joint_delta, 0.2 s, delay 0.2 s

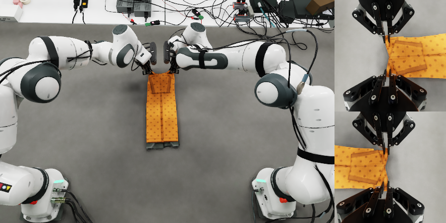R joints 17 59 21 -74 -5 138 -59, 625 -51 27, -1 29 -96, 100 3 0, 14. L joints -16 54 -21 -84 1 146 60, 619 70 25, 1 -33 -94, -100 -3 0, 13. Camera -49 4 1023, 39 -3 -92, -1 -100 3

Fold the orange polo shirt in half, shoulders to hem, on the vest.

R497501501500500502497486 L504497500494500499500487
